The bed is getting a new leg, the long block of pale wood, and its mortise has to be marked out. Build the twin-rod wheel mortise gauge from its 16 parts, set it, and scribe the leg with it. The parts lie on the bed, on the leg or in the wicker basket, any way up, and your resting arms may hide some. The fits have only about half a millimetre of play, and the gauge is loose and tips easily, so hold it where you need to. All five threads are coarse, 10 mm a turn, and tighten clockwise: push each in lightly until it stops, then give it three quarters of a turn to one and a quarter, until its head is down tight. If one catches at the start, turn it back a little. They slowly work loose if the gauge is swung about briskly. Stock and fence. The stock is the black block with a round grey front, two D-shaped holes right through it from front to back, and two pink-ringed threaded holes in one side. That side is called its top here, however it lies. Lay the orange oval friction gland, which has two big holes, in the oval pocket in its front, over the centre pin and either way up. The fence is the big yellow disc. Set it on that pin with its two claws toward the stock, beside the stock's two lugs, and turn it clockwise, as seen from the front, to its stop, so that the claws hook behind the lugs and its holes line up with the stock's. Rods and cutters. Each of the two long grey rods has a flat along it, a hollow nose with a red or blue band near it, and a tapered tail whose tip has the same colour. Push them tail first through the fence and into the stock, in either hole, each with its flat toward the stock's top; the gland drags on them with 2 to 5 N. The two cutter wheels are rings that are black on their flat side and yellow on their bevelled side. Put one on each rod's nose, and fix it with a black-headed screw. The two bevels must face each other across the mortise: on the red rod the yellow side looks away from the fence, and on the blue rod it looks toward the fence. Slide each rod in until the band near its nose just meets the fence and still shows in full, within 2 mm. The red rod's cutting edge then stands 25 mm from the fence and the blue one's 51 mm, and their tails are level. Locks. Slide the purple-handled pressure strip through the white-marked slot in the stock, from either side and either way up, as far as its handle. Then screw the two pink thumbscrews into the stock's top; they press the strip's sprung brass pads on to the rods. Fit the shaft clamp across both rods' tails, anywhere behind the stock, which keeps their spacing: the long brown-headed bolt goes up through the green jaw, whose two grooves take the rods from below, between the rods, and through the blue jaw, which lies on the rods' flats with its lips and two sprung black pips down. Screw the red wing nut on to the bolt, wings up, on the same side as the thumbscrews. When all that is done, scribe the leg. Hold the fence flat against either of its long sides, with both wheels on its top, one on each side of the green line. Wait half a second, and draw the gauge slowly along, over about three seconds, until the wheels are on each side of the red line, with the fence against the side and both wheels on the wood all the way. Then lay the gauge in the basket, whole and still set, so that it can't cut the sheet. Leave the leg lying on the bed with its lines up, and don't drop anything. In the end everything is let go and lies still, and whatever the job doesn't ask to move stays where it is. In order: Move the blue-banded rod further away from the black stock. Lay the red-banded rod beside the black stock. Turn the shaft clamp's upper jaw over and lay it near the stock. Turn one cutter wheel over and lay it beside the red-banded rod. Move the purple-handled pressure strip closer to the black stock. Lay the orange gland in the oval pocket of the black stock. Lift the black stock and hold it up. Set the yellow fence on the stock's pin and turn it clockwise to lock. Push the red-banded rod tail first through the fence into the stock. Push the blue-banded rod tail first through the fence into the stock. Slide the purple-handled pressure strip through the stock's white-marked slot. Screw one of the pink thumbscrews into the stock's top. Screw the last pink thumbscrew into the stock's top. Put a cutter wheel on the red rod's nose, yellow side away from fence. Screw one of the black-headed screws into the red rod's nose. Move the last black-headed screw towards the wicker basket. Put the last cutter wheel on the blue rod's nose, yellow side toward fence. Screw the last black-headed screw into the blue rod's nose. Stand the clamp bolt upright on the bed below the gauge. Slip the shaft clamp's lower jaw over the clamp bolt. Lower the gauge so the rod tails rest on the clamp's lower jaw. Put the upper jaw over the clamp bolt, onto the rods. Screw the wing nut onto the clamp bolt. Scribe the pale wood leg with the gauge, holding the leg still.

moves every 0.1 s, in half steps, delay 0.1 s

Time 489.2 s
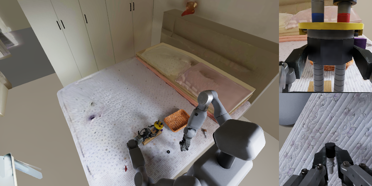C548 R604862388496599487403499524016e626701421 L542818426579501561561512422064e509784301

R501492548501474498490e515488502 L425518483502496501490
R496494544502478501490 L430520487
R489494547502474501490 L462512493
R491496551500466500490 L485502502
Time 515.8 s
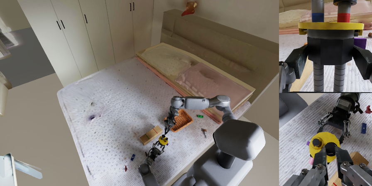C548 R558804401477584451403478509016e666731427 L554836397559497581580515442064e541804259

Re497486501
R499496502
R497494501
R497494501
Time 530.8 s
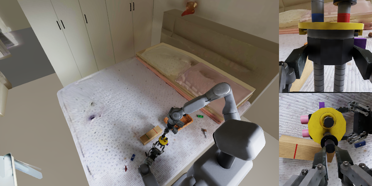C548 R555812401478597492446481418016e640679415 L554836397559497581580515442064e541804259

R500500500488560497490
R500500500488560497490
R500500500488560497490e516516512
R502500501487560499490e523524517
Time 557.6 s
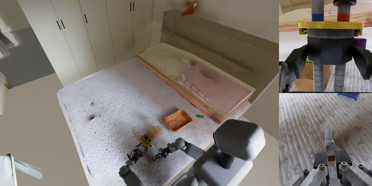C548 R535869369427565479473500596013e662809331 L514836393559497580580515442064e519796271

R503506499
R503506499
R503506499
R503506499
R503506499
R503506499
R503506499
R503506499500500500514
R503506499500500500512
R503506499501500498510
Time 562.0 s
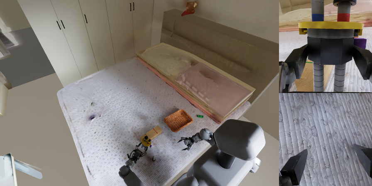C548 R601863398441581498457471585077e707792333 L514836393559497580580515442064e519796271

R547500527509498494500
R544500528509496494500
R554500534511494493500
R567500544515494491500
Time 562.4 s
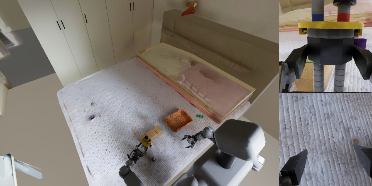C548 R611863404445584502452467581077e713788335 L514836393559497580580515442064e519796271

R548504528510496492500
R547504527508496491500e529472518
R555502537511494490500e533466523
R567502544514492490500
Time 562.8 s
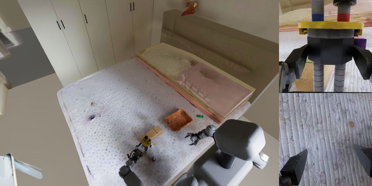C548 R621863411450586507447463576077e718783337 L514836393559497580580515442064e519796271

R547502530509496494500
R547502530508496491500
R555502540512494489500
R564500548513494487500
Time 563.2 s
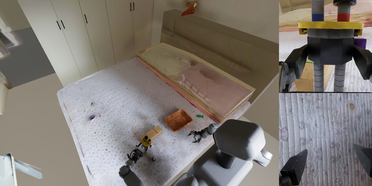C548 R632863418455588512441461571077e722778340 L514836393559497580580515442064e519796271

R545502531507496493500e520470520
R542500534510494492500e523468524
R555502540510492488500
R561502546511492486500
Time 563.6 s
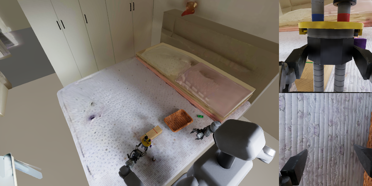C548 R641863425460590517435459565077e726772343 L514836393559497580580515442064e519796271

R542502534508494491500
R542502534508494491500
R552502545513492487500
R558500554514492485500e519462533
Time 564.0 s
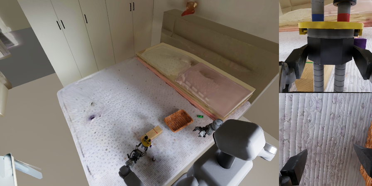C548 R651863433466592521429460558077e729768347 L514836393559497580580515442064e519796271

R540500535508494491500e515468528
R544502535507494488500
R548502544510492485500
R555500556512490484500
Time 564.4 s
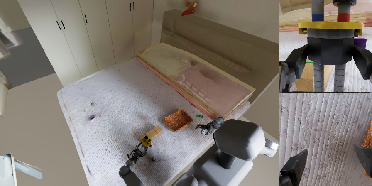C548 R660863441473592527422463551077e731763352 L514836393559497580580515442064e519796271

R534498540508494491500e506476528
R535500541507494488500e506474535
R544502549511490483500
R551502558512490481500
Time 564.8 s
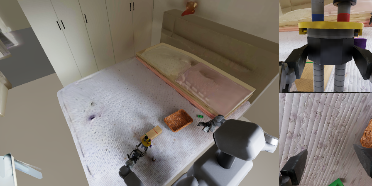C548 R668863451480593532416467543077e732759358 L514836393559497580580515442064e519796271

R531500541507494488500
R527498543507494488500e498478537
R534498555509490482500e498472548
R544498566511488479500
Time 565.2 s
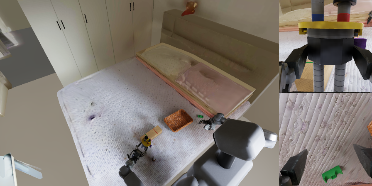C548 R675863460487592537410474535077e732755364 L514836393559497580580515442064e519796271

R525498542507494488500
R522500544506494487500
R525500561510490480500
R528496572511488479500
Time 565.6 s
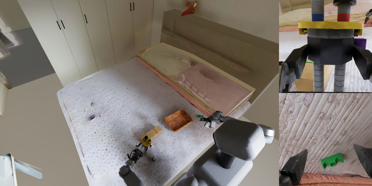C548 R681863470496591542405483527077e730753372 L514836393559497580580515442064e519796271

R516500565508490479500e477512540
R509500557507492481500
R499500547506492487500
R500502538505494489500e476552497
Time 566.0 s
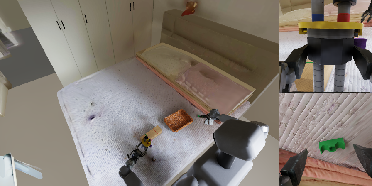C548 R685863482506588548402496519077e726755379 L514836393559497580580515442064e519796271

R500502526503498492500e479558484
R494508517
R499506521
R502510515e483536489
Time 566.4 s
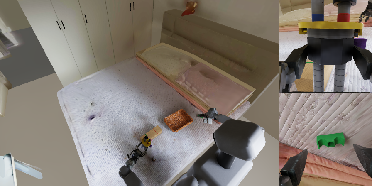C548 R685864487509587549401500517077e722763378 L514836393559497580580515442064e519796271

R500512512e482540487
R497512512
R500508514
R501506510
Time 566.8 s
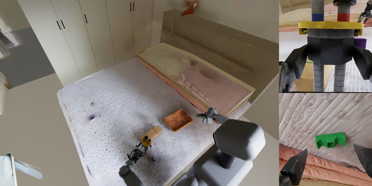C548 R685866490509587549401500517077e719768377 L514836393559497580580515442064e519796271

R500504504e492516495
Re494516491
hold
hold
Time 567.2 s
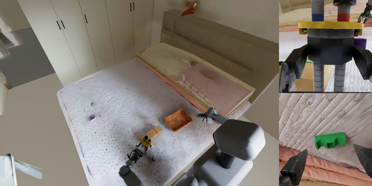C548 R685867490509587549401500517077e718770377 L514836393559497580580515442064e519796271

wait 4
R500516507500498500500
R501530517
R501526510
R499522509500498500500
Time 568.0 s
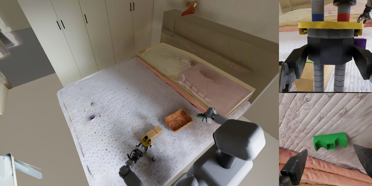C548 R685870493508587549401500516077e716772378 L514836393559497580580515442064e519796271

R500522512e478526498
R502524508e477530495
R498518506
R499512509
